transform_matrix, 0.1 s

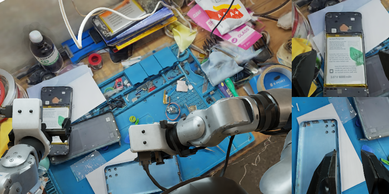R 193 -10 54, 25 64 -72, 92 -39 -3, 30. L 344 121 67, 58 -35 -73, -50 -86 1, 80. Camera 104 23 697, 27 -16 -95, -51 -86 0
right matrix: 0.303 0.920 0.248 0.193 0.657 -0.391 0.645 -0.010 0.690 -0.033 -0.723 0.054; gripper: 0.030
left matrix: 0.635 -0.505 0.585 0.344 -0.362 -0.863 -0.352 0.121 0.682 0.012 -0.731 0.067; gripper: 0.080

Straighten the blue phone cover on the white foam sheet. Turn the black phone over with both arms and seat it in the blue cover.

right matrix: 0.265 0.937 0.227 0.184 0.707 -0.349 0.616 -0.010 0.656 -0.003 -0.755 0.049
left matrix: 0.635 -0.505 0.584 0.344 -0.362 -0.863 -0.351 0.121 0.682 0.012 -0.731 0.067; gripper: 0.079
